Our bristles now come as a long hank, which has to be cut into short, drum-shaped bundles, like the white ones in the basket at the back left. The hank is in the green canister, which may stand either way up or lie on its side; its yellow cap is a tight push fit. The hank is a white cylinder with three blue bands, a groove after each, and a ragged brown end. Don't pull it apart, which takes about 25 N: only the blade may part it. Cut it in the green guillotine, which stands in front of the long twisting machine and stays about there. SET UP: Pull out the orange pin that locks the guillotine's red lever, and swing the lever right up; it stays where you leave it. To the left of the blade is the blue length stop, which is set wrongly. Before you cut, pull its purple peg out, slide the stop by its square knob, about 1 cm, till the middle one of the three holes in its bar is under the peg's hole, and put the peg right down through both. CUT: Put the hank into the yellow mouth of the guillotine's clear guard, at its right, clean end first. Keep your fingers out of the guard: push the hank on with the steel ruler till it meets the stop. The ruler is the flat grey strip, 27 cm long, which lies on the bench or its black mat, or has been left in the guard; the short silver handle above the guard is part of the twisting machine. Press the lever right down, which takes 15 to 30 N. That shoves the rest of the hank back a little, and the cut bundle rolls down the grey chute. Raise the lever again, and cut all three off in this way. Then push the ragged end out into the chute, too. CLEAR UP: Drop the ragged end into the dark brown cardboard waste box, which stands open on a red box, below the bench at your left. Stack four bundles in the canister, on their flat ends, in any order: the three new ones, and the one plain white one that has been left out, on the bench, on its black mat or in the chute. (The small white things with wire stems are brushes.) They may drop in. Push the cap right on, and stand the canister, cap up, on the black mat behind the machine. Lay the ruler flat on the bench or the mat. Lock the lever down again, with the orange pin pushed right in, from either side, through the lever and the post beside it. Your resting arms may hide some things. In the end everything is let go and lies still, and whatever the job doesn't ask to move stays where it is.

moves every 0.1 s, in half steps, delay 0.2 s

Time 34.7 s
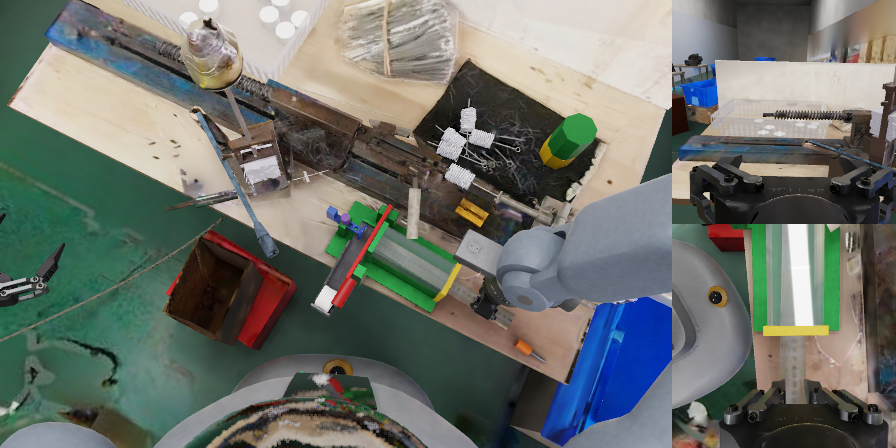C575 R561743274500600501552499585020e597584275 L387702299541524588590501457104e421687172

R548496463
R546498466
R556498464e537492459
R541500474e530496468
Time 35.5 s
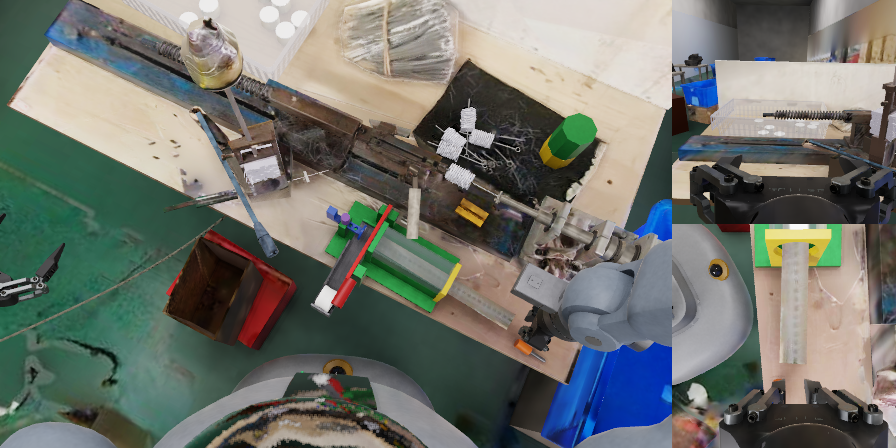C575 R581743262499600501552500586020e607581264 L387702299541524588590501457104e421687172

R553500473
R544500478e518494471
R527522509500494500500e515518494
R520538528500490500500
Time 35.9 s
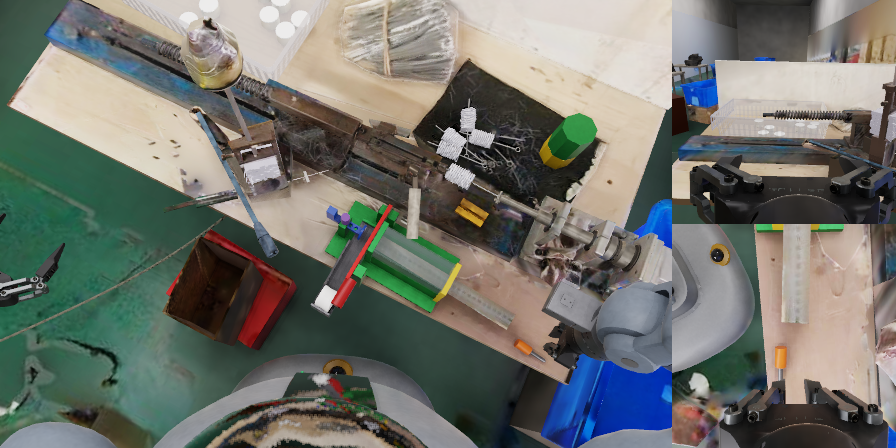C575 R589743257500600500552500585020e609580261 L387702299541524588590501457104e421687172

R521534523500492498500
R515528518500492500500
R513528519500492500500
R516528518500494498500
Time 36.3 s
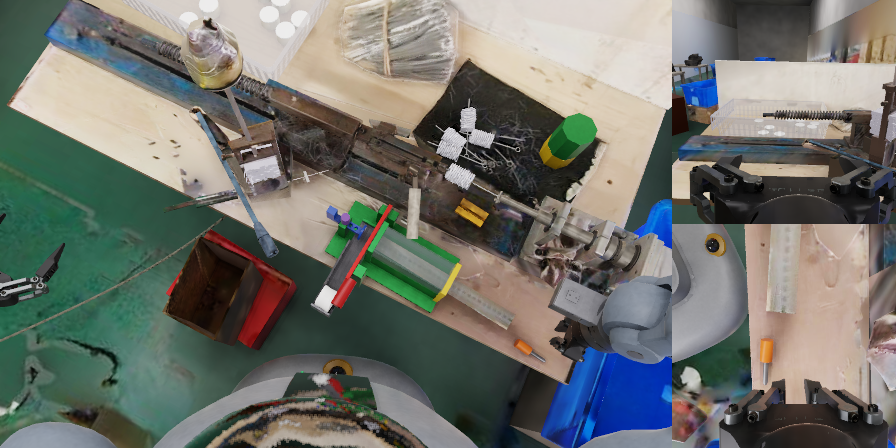C575 R592749261499600500546500589020e611585262 L387702299541524588590501457104e421687172

R512522515500494500500
R508516511e504516501
R505514507
R502516502
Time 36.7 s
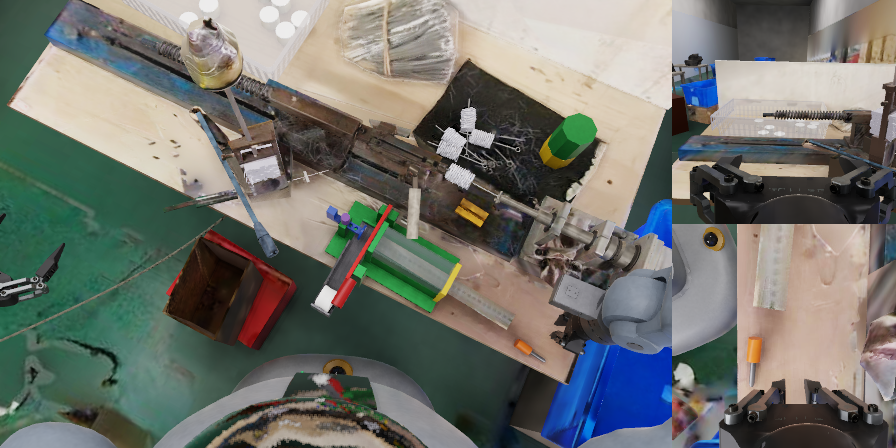C575 R594753264499600500543500590020e610589264 L387702299541524588590501457104e421687172

R502516498
R500510500
R500510502
R500514500
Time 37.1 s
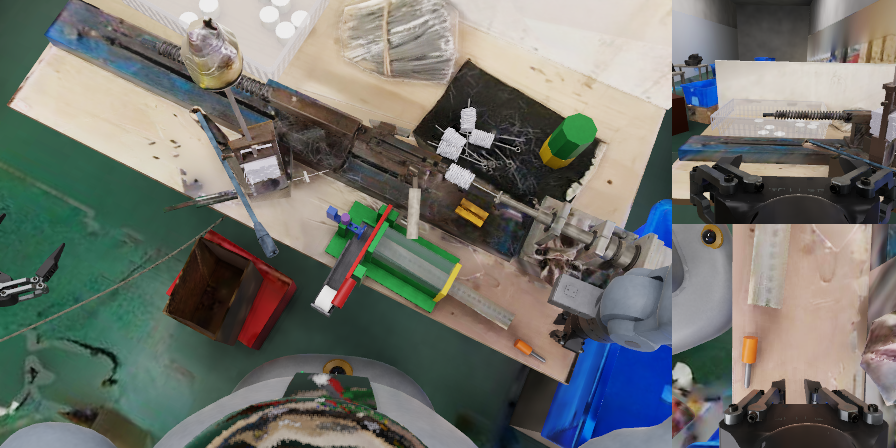C575 R595755264499600500543500590020e611591264 L387702299541524588590501457104e421687172

R500512500
R500506500
hold
hold
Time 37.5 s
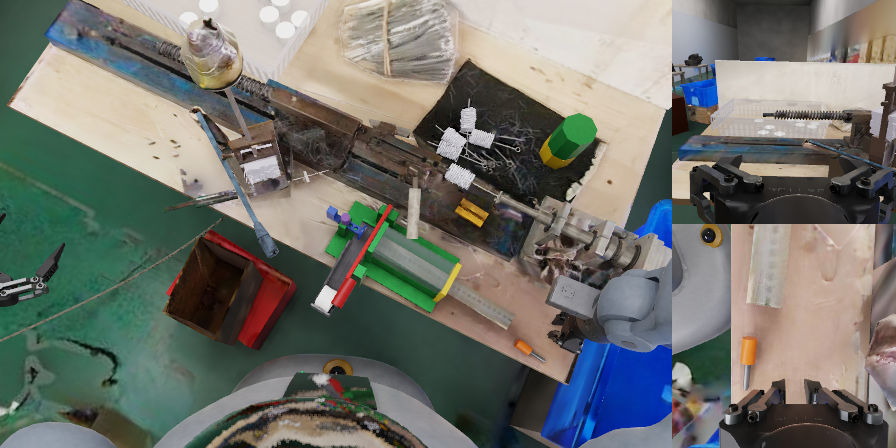C575 R595757265499600500543500590020e611592265 L387702299541524588590501457104e421687172

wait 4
R473468508499506496505
R446436517499514494505
R421420525499514496508
R422422522499512496506
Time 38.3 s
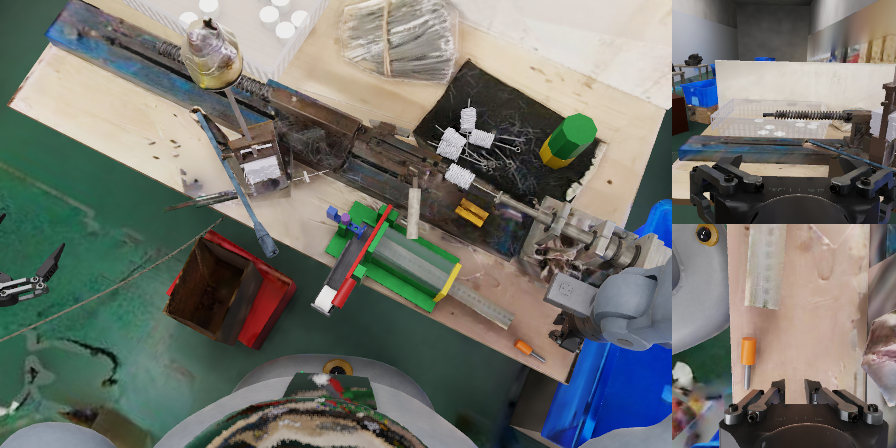C575 R591752266502600500548499588023e610589264 L387702299541524588590501457104e421687172

R421434525500508500510e487458492
R417444527501506504508e483466496
R423470528503500508515
R426492532506492511511
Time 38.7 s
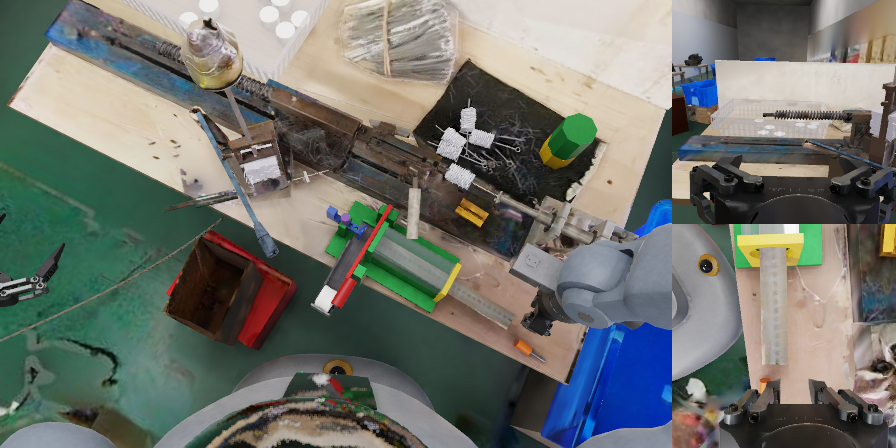C575 R576739271503600499556499583033e607581264 L387702299541524588590501457104e421687172

R438504522504492512508
R444508519501496504500
R448510517497498496500
R451510514e449512553
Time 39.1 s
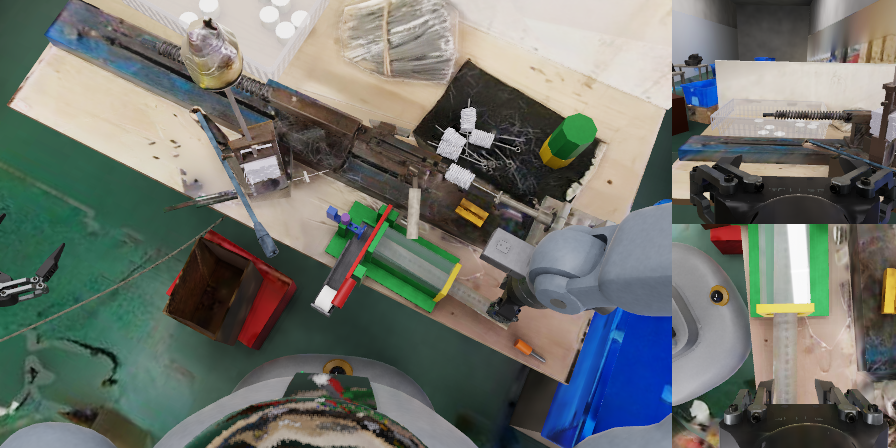C575 R563738276497600501553500585044e603581268 L387702299541524588590501457104e421687172

R461510511499498496500e449506545
R477506507
R488512502
R498518500
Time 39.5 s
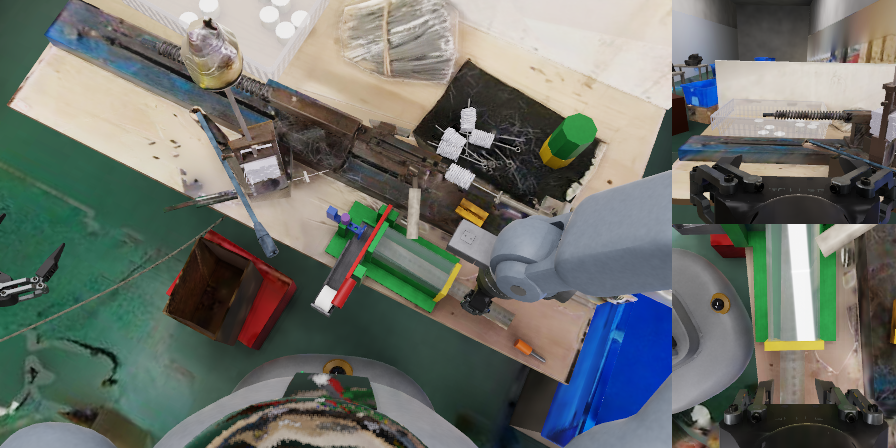C575 R554740279499600501552500585044e596584275 L387702299541524588590501457104e421687172

R500520500e478508519
R500516500e476504519
R504514497
R504514497
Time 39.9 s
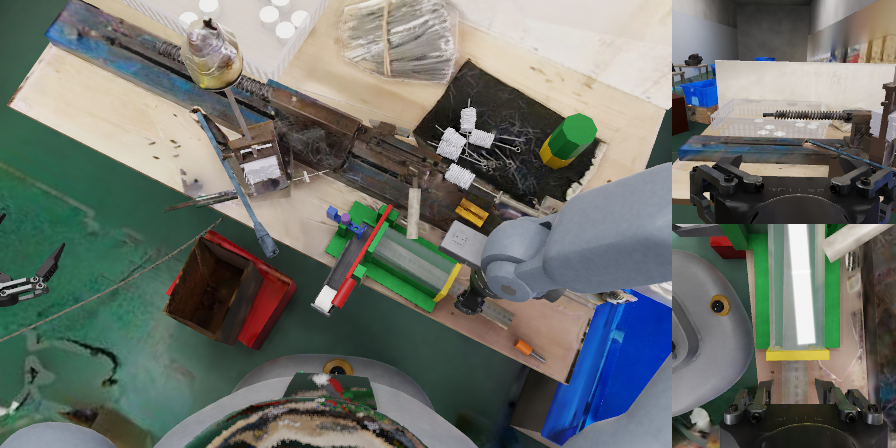C575 R554743279499600501552500585044e594586278 L387702299541524588590501457104e421687172

R502514500
R502512500
R500506500500500500475
R500502500500498500475
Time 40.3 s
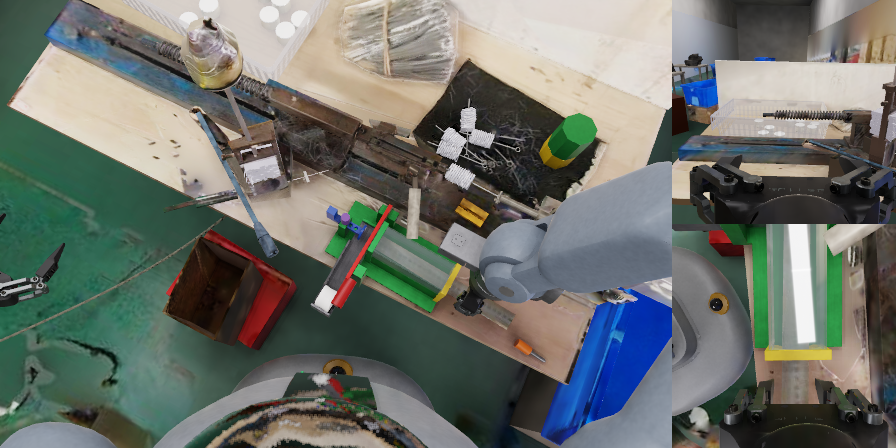C575 R554746279500600501552500585044e592588280 L387702299541524588590501457104e421687172

R500500500500498500482
R500500500500500500490
R500500498500500500490
R500500498500500500490
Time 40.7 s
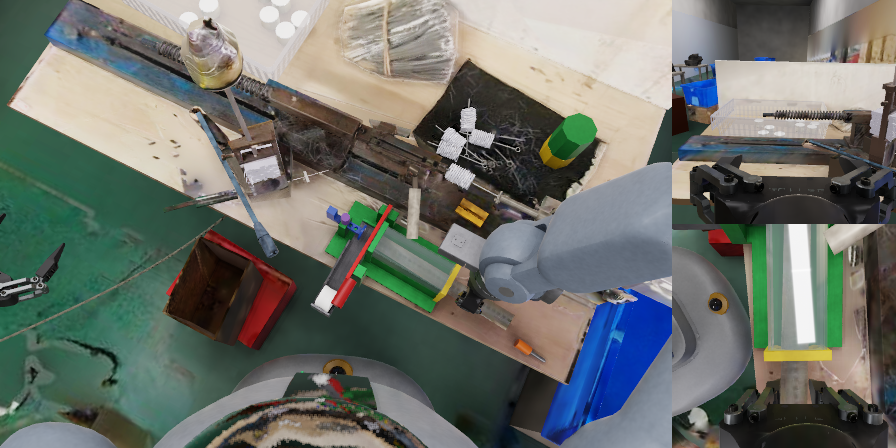C575 R554746279499600501552500585030e592588280 L387702299541524588590501457104e421687172

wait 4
R500496500
R500492500
R524490485
R550490467
R550494465
R546492468
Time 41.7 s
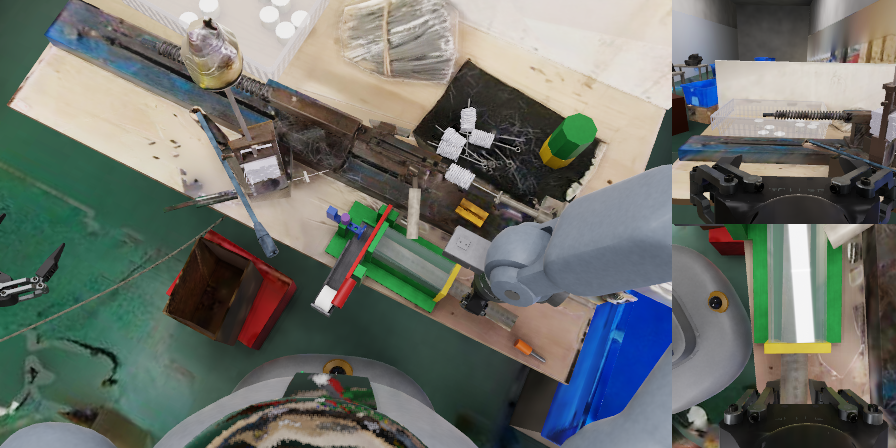C575 R559745276500600501552499586030e595586277 L387702299541524588590501457104e421687172

R552492467
R548494467
R548496469
R554496469e539490457
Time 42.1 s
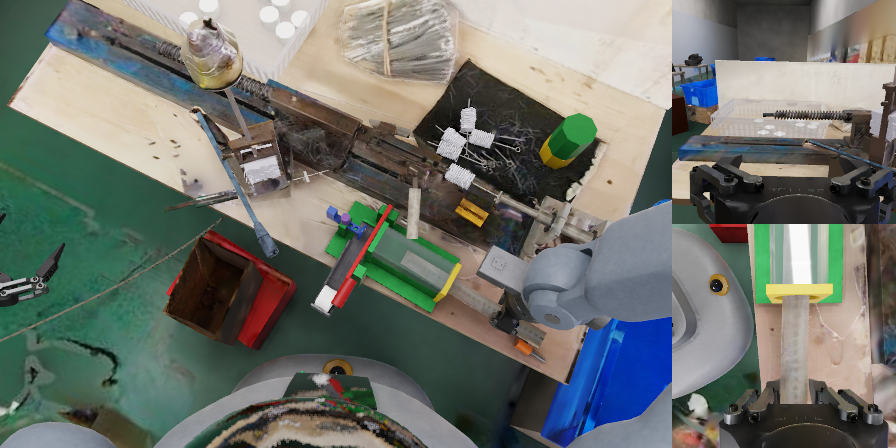C575 R569744269500600501552500585030e601584271 L387702299541524588590501457104e421687172

R541498476e532494466
R539498477
R551498473
R541500476
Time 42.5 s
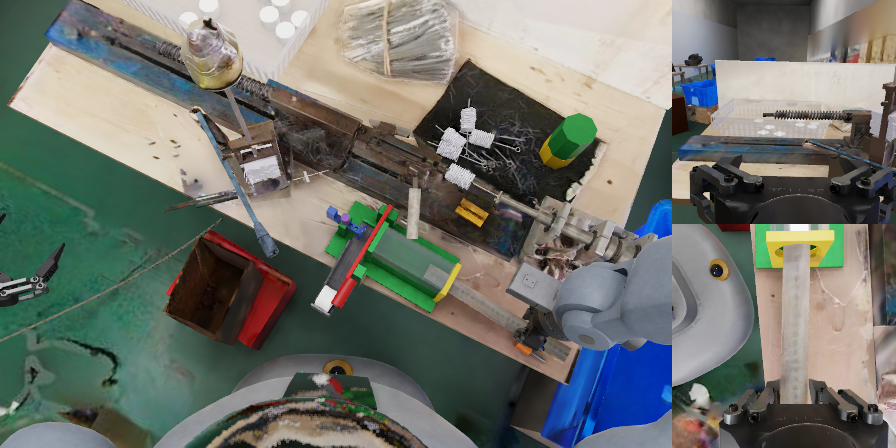C575 R578743264499600501551499586030e606582266 L387702299541524588590501457104e421687172

R540498481
R551498477
R545500478e522494469
R529518506500514500490e531518474
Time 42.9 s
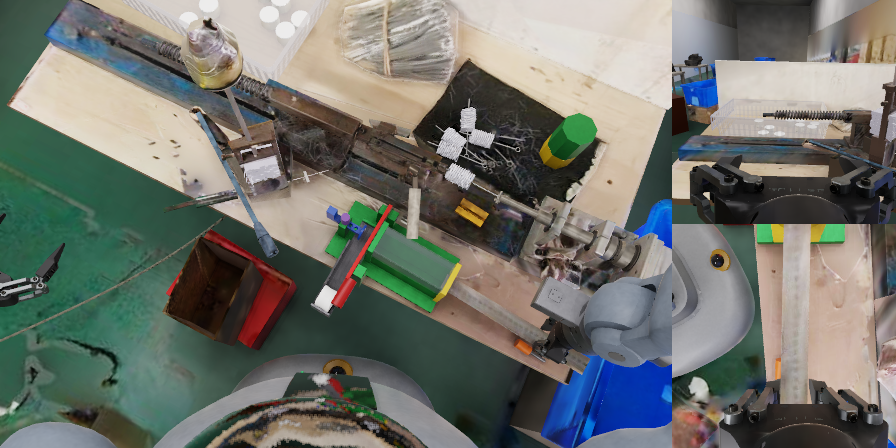C575 R587743258499600501552500586030e609581262 L387702299541524588590501457104e421687172

R522534527500526502490
R522528525500520500490
R515526518500516500490
R506528517500518500490
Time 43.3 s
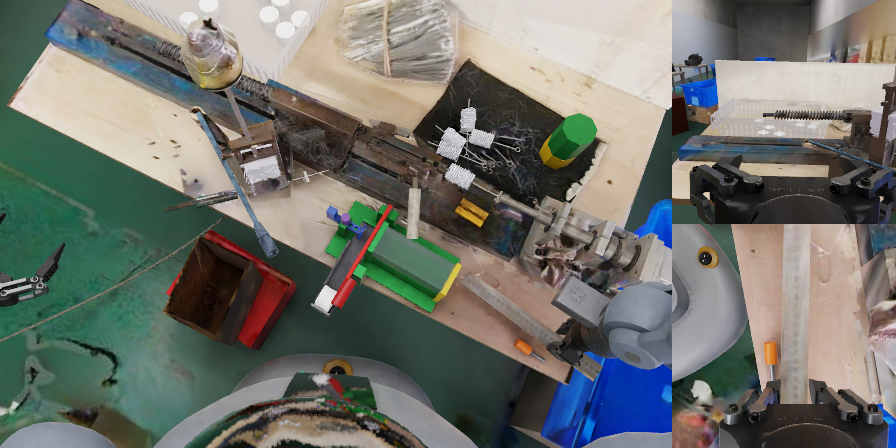C575 R592748260499600500562500579030e613584258 L387702299541524588590501457104e421687172

R508528515500516498490
R506522515502512498490
R503514510502508500490e513518490
R503512504
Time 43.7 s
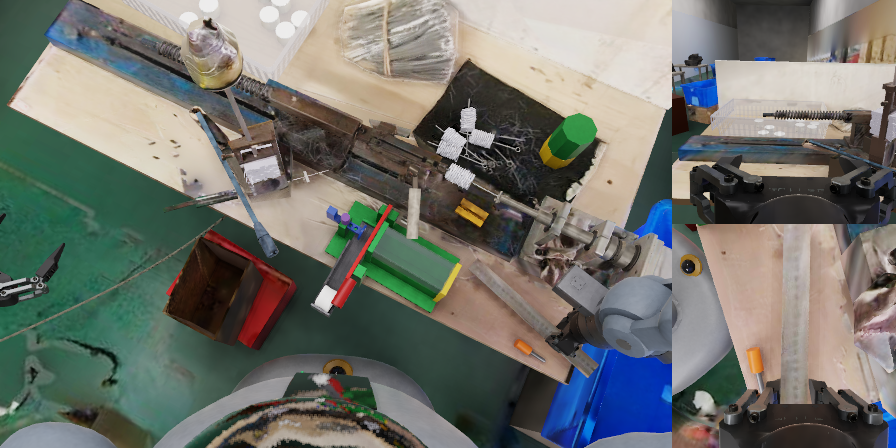C575 R593753263500600500570500572030e615589258 L387702299541524588590501457104e421687172

R501514504
R501516504
R501510504
R502510502
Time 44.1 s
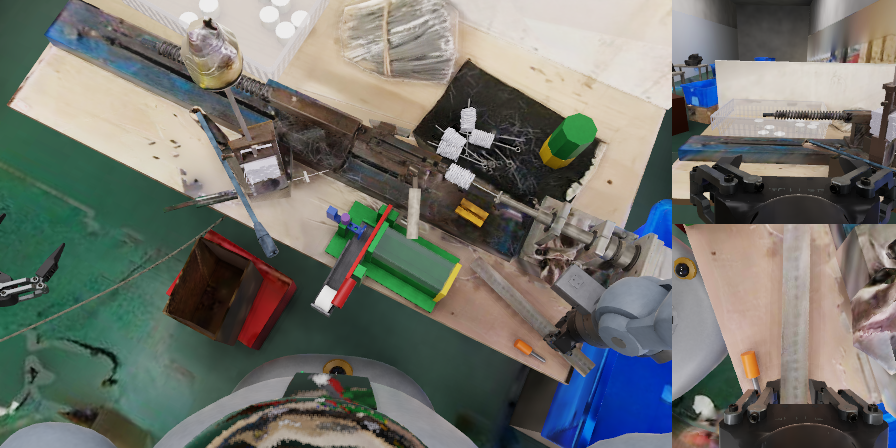C575 R593755263500600500571500571030e617592258 L387702299541524588590501457104e421687172

R500512502
R502510502
R501504504
R501500504
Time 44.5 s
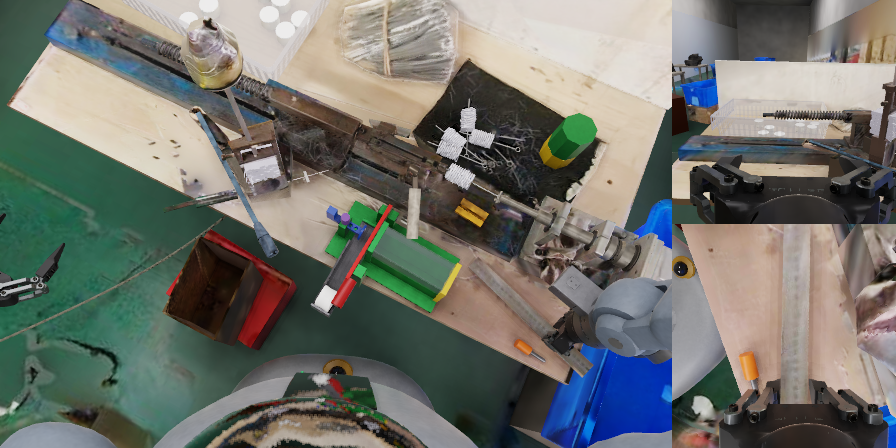C575 R593757263500600500571500571030e617594258 L387702299541524588590501457104e421687172

hold
hold
R500500502500502500518
R500500502500500500518
R500500502500500500515
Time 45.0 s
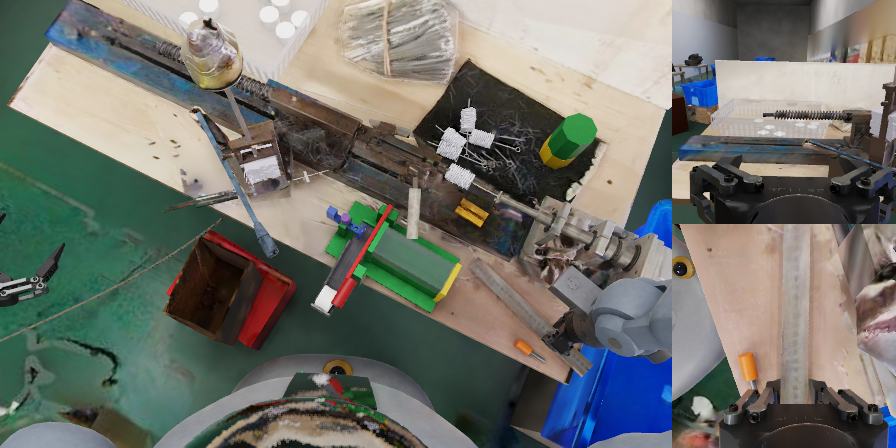C575 R593757263500600501571500571032e617594258 L387702299541524588590501457104e421687172

R500500502500500500505
hold
hold
hold
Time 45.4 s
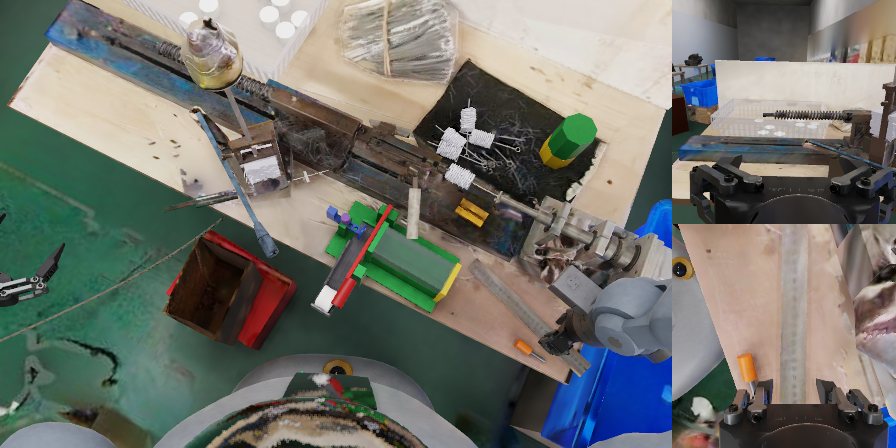C575 R594757263500600501571500571047e617592257 L387702299541524588590501457104e421687172

R500470500
R500440500
R499408508508500503505
R499392510517500506505
R498384512519502510508e495390400
R497384510519502510506e479390402
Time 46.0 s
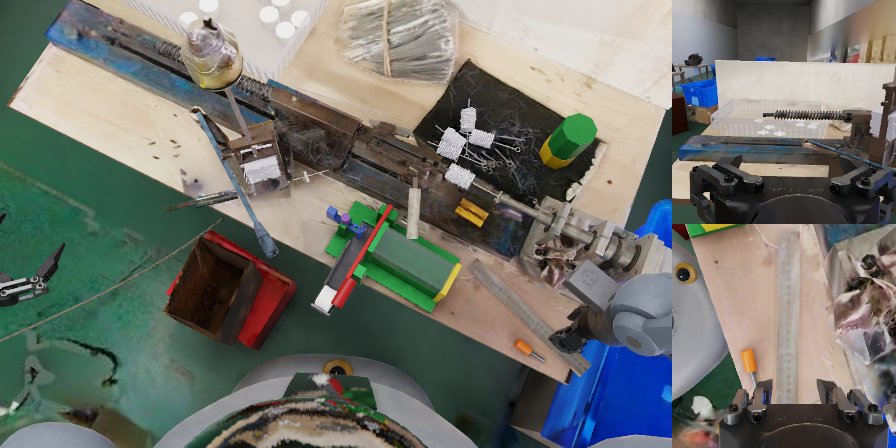C575 R595741265498600506571497570050e615579249 L387702299541524588590501457104e421687172

R499386520521502509508
R501390520519500508506
R508404531517502508509
R509418541515506510506
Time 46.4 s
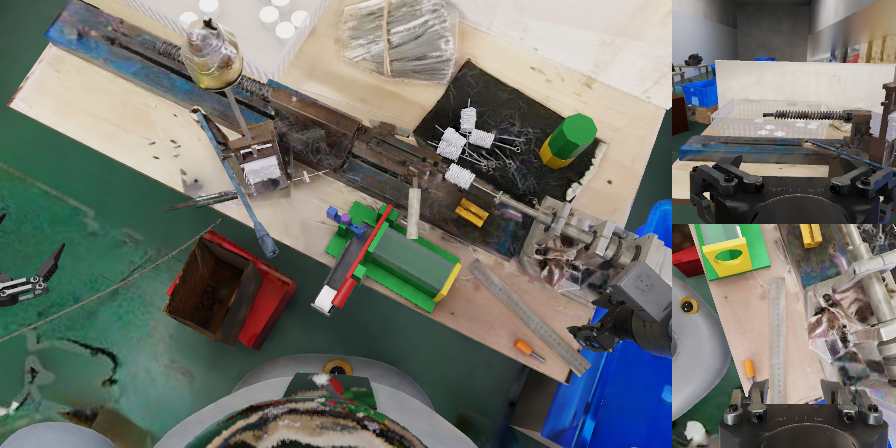C575 R595718268491598520572492569059e610559233 L387702299541524588590501457104e421687172

R516436556513508510507e485472446
R521448570513508510505e502492455
R522468578512510513506
R518484578509510511500
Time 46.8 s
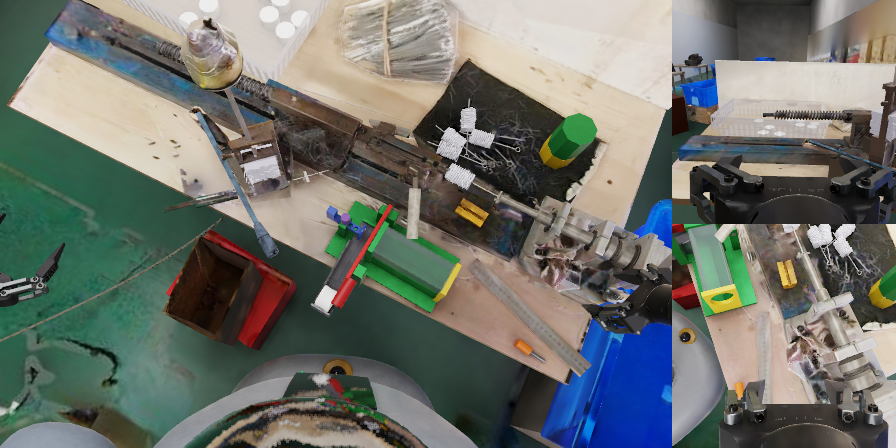C575 R596705278484594529576493565067e605551223 L387702299541524588590501457104e421687172

R517492568507510509500
R517498564505508509500
R517504568506510511500
R520506576506510511500
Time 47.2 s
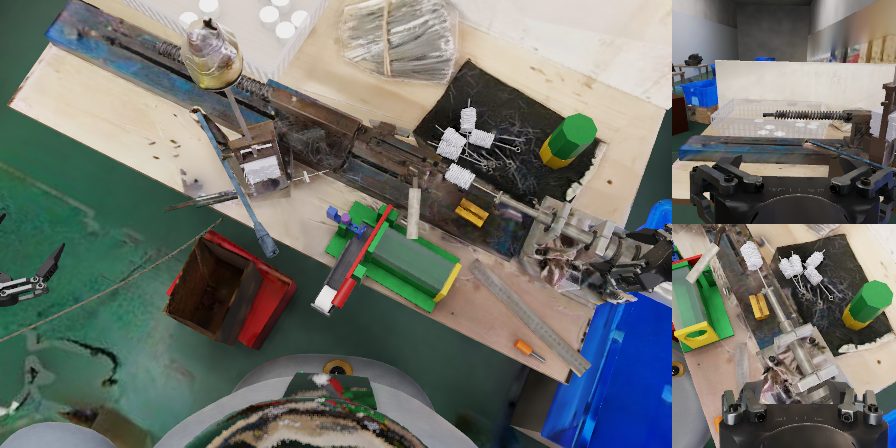C575 R599703292479591535580496559070e610555222 L387702299541524588590501457104e421687172

R514504549503506506500
R516504548503506506507e527534503
R512506559503508510507e535546503
R518506574504510512505
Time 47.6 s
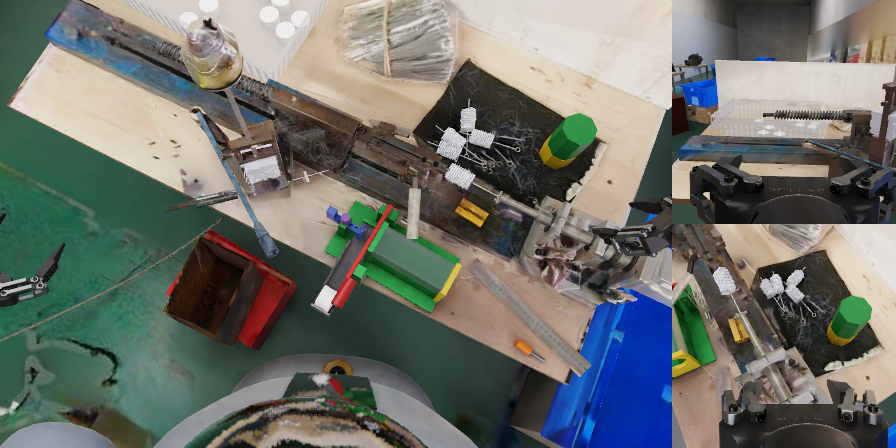C575 R601703304475589538584500555072e615562224 L387702299541524588590501457104e421687172

R515502551503508508500
R517504550503508506500
R514508559503508510500
R518506574506510511500
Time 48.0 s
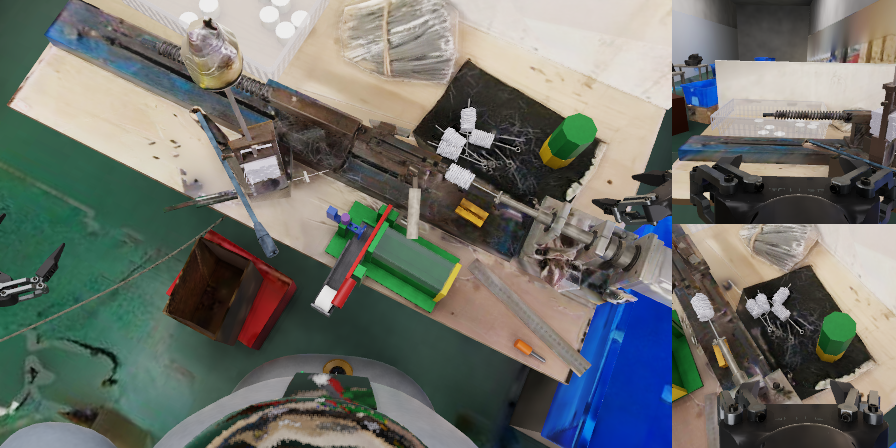C575 R604704315472586542587504550076e620570226 L387702299541524588590501457104e421687172

R516506544503508506500
R514510545505506505506e519542508
R514516557508508511506e522556513
R517516554507508509505
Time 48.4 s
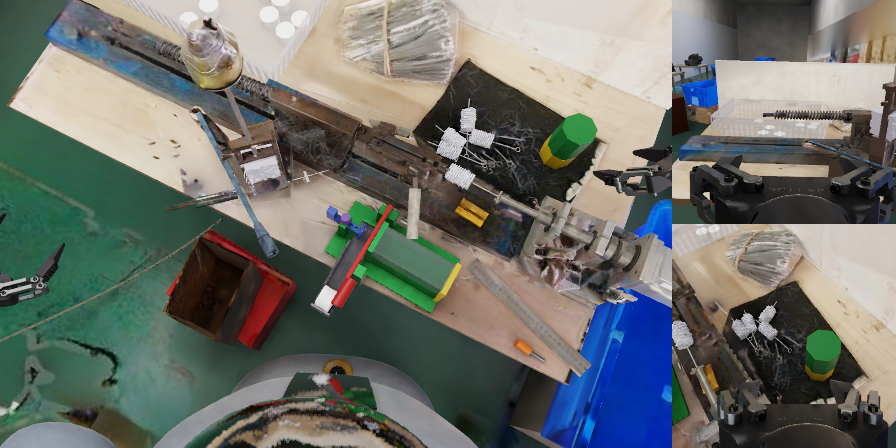C575 R605705327469583546589508545077e624578229 L387702299541524588590501457104e421687172

R519526550513508508500
R515534552519508510500
R516556526523508505500
R511554507524506501500
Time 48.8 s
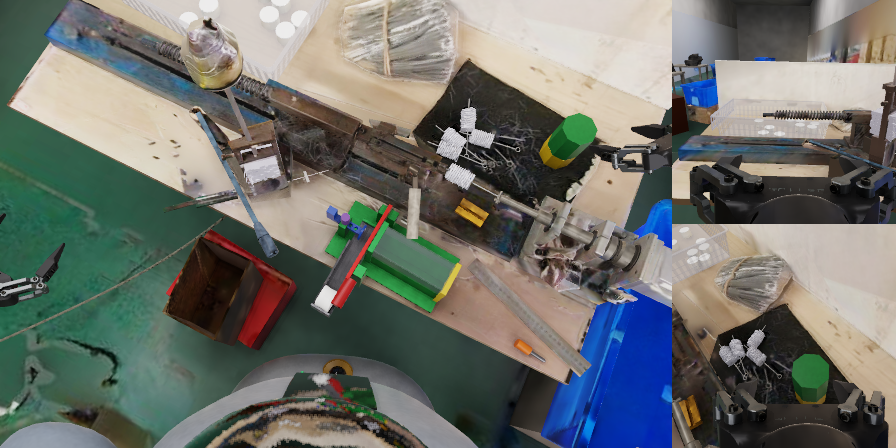C575 R608709338465575556590511542082e627588232 L387702299541524588590501457104e421687172

R503550492518504502500
R499538492514502500500
R499530494512500500500
R501528492510500501500e506530497
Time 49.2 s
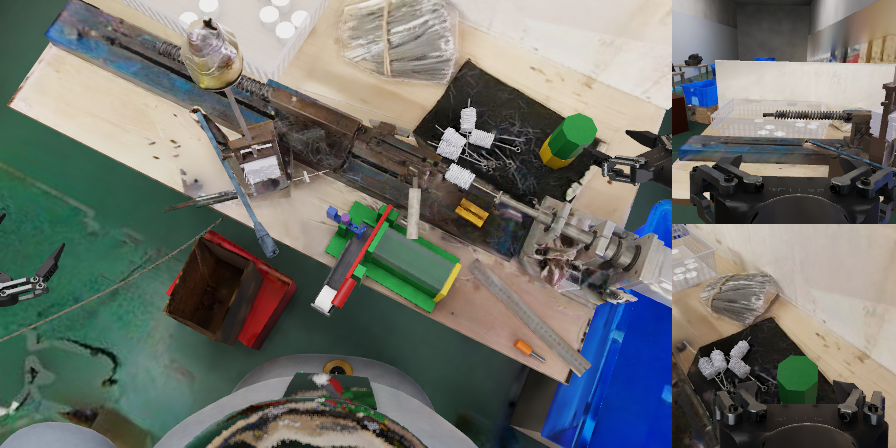C575 R609718340467565568592505540082e629597233 L387702299541524588590501457104e421687172

R503524492508500499500e506524497
R501518494508502499500
R501516496508500499500
R499518494506500499500
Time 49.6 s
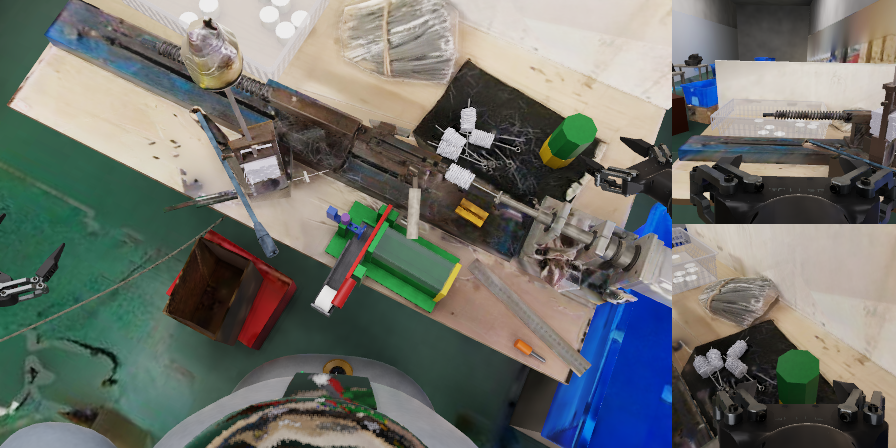C575 R610721339467560573592502540082e630601234 L387702299541524588590501457104e421687172

R501518494506500499500
R499514496
R499510496
hold
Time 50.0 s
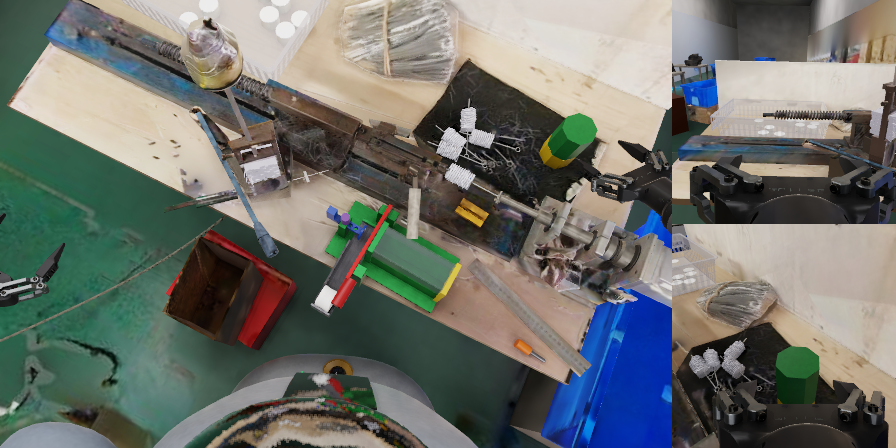C575 R610725338467557575592500540082e630604235 L387702299541524588590501457104e421687172

hold
hold
R491510523502506500500 L528494510506504513500
R486522544502514500500 L555488521510506529500
R484520532500510500500 L551486518509506521500e496476466
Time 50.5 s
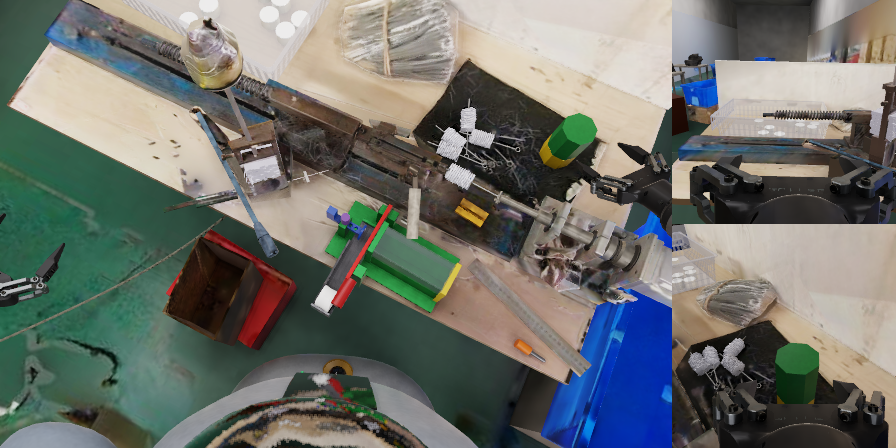C575 R610725340469557576593500538082e629605237 L388702299541524588590505457104e421686171

R486522532498508500500 L551482518509508521493e483468462
R487526542498514500500e488524534 L559492516508510531493
R484518534500508498500e493522521 L552488515509508521495
R492512515 L550484516511506519495e499484478
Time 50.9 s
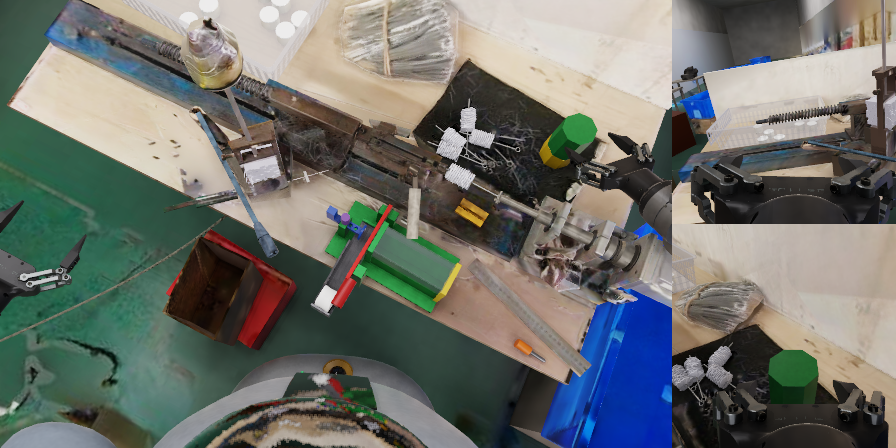C575 R607729348476557579596500530082e627607244 L398700303540527588585526454099e422683167

R499510510 L557484519514508526500e492478473
R497506510 L554486511511508519500
R499502504500500500466 L552484513513508519500
R502502498500502500466 L561482516517508524500e494484483
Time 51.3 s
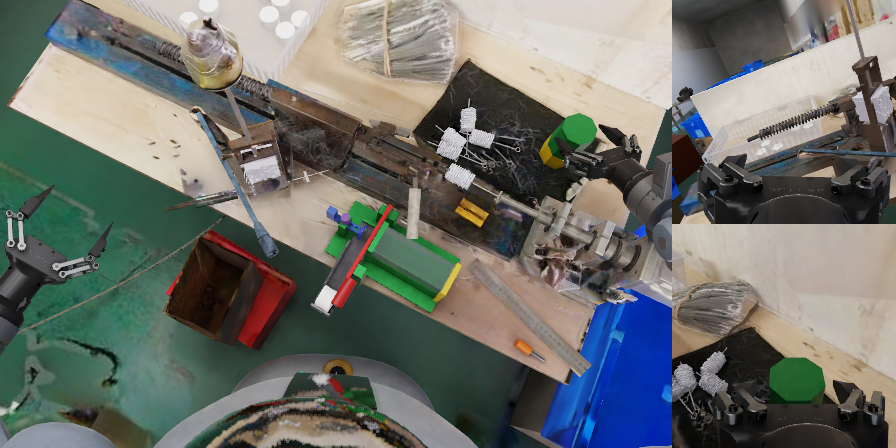C575 R605731351477557579596499529082e626610247 L408697307540525588578541453095e422681163

R502502498500502500474 L550480514514508516500e477474479
R500502498500500502491 L552486509514510516495
R500502498500500502490e507508489 L558482514519510524495
R500502498498500500490e506506487 L550482512514506514500e487486490
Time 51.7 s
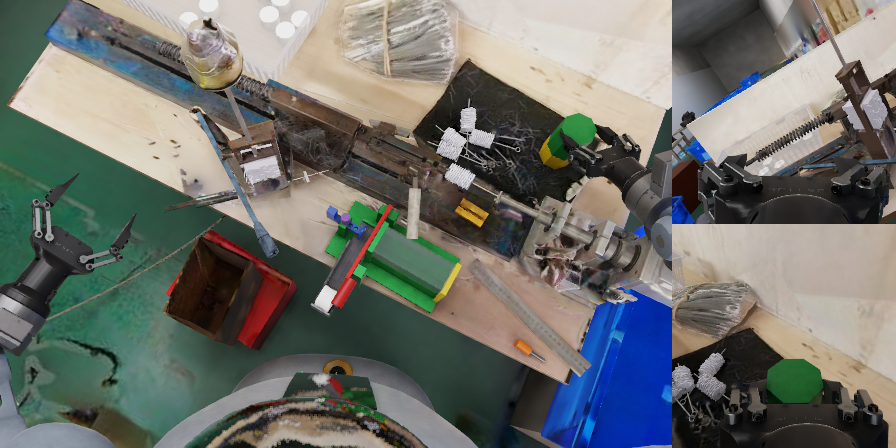C575 R606731351477556579596499528058e626610247 L417695309541522588568557454094e421679161

L550476512518508514500e474480487
L562482510521512521500
L552484509514508514500
R500472498 L542480511513506510500e482492498
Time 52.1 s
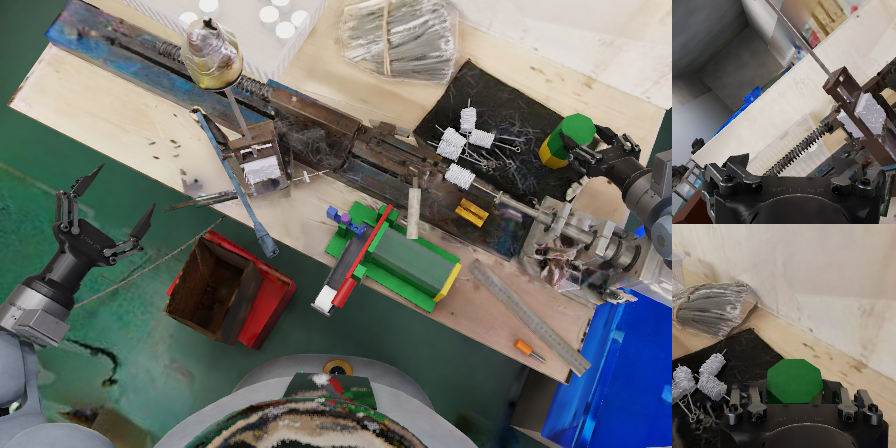C575 R606731351477557579596500528058e627610245 L428691312544516588556572459091e419677160

R500440498 L544478510518508514500e469486498
R501416506 L555482507518510516500
R498436516506500501490 L535490503511506509500
R491440509501492506490 L533484508511506509495e474492503
